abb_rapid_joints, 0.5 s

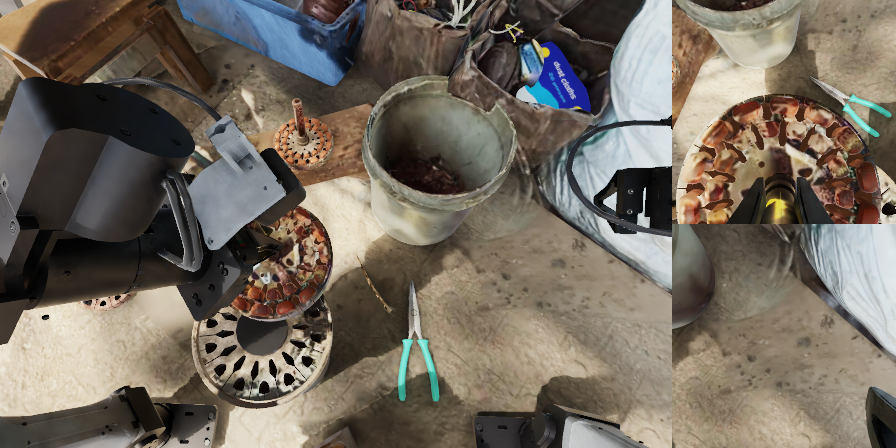R joints -12 77 98 -83 -5 -12, 278 -351 319, 48 -1 -88, 2 -100 2, 98. L joints -50 80 113 -85 1 3, 189 81 383, 39 -49 -78, -80 -61 -2, 16. Camera 52 0 723, 42 3 -91, 4 -100 -2
T_ROB_R: MoveAbsJ [-11.7,76.7,98.1,-83.1,-5.1,-11.6], vmax, fine, tool0;
T_ROB_R: g_MoveTo 98.1;
T_ROB_L: MoveAbsJ [-50.0,80.0,112.9,-84.6,0.9,2.7], vmax, fine, tool0;
T_ROB_L: g_MoveTo 15.9;

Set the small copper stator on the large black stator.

T_ROB_R: g_MoveTo 98.2;
T_ROB_L: MoveAbsJ [-61.8,71.8,102.0,-77.2,-4.8,-3.9], vmax, fine, tool0;
T_ROB_L: g_MoveTo 0.0;
